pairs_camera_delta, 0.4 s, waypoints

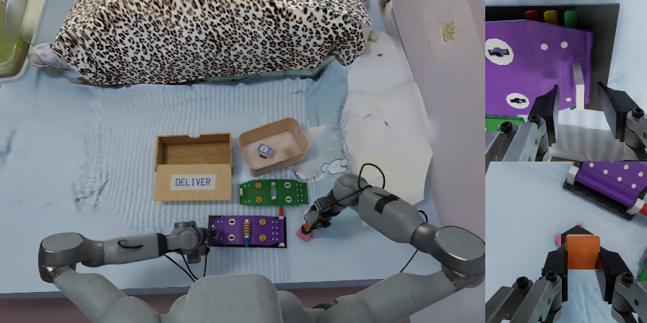R 256 249 1284, -25 52 82, -42 -82 39, 24. L -122 283 1374, 24 6 97, -97 9 24, 34. Camera 1418, -1 -40 -91

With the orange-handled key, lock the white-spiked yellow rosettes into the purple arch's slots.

R: position x=-81 y=-3 z=-16 rotation rx=-0.4 ry=-1.8 rz=-8.7 grip=-24 | L: position x=+3 y=+2 z=+16 rotation rx=+0.0 ry=+0.6 rz=+0.2
